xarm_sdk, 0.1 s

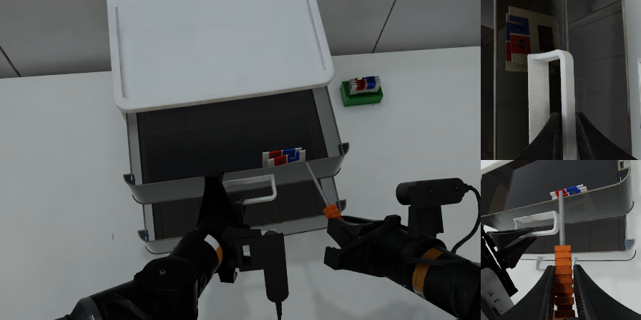R 169 -125 318, 59 47 -66, 17 -87 -47, 14. L 240 5 235, 68 -35 -65, -70 -4 -72, 12. Camera 5 23 950, 39 -4 -92, -9 -100 0
right.set_servo_cartesian([169.4, -124.9, 317.8, -144.6, -36.0, -11.8])
right.set_gripper_position(117)
left.set_servo_cartesian([239.6, 4.8, 235.2, -132.1, -15.6, -103.3])
left.set_gripper_position(105)

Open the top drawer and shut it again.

right.set_servo_cartesian([170.3, -128.7, 311.1, -147.0, -36.2, -11.4])
right.set_gripper_position(0)
left.set_servo_cartesian([239.7, 4.8, 235.3, -132.0, -15.6, -103.3])
left.set_gripper_position(61)
